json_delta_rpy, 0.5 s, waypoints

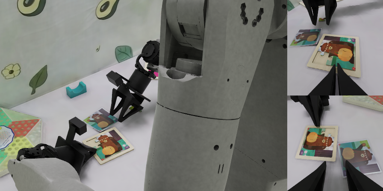R 441 77 41, -4 73 -68, 100 -2 -8, 38. L 382 206 17, 12 -89 -45, -99 -13 -1, 4. Camera -329 611 823, 61 -51 -61, -64 -77 0

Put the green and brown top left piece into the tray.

{"right": {"position": {"x": 40.7, "y": -110.5, "z": -8.4}, "rotation": {"roll": 0.0, "pitch": 0.2, "yaw": 3.8}, "grip": 0.43}, "left": {"position": {"x": -1.4, "y": -0.2, "z": -1.7}, "rotation": {"roll": 0.3, "pitch": 0.7, "yaw": 0.2}}}
